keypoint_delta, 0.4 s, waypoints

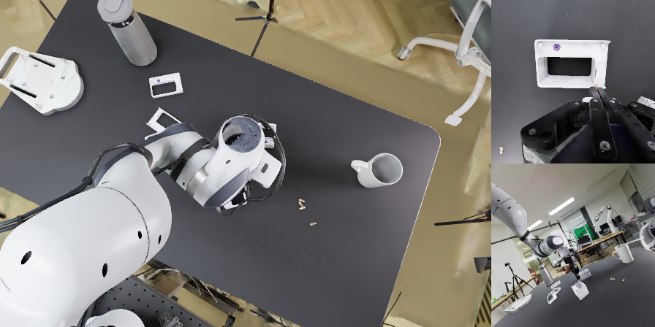R -13 884 151, -2 100 -3, -26 3 97, 4. Camera 964, 0 98 20, 100 0 0

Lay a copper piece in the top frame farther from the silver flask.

R475491500505501513507500504
